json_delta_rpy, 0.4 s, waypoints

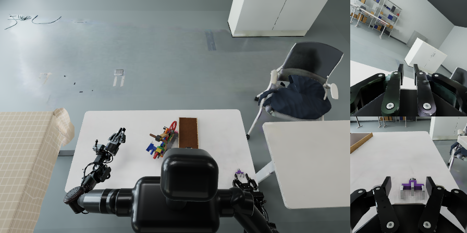R 229 -413 46, 95 7 -29, 6 -100 -3, 65. L 466 333 168, 95 -31 0, -27 -82 50, 21. Camera -134 13 1267, 54 -1 -84, 1 -100 2

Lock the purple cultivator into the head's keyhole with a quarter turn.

{"right": {"position": {"x": -12.3, "y": -7.5, "z": -14.1}, "rotation": {"roll": -1.4, "pitch": 0.4, "yaw": -1.6}}, "left": {"position": {"x": 3.0, "y": 1.8, "z": 1.7}, "rotation": {"roll": 0.1, "pitch": -0.4, "yaw": 0.2}, "grip": 0.24}}
